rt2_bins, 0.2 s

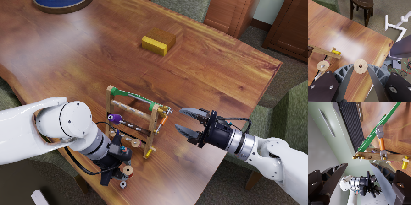R 449 35 224, 16 99 1, -28 6 -96, 57. L 272 153 132, 4 -42 -91, -99 -14 3, 28. Camera 84 6 804, 56 18 -81, 30 -95 0

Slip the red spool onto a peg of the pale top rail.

0 128 128 128 128 128 128 77 128 128 149 128 127 128 255
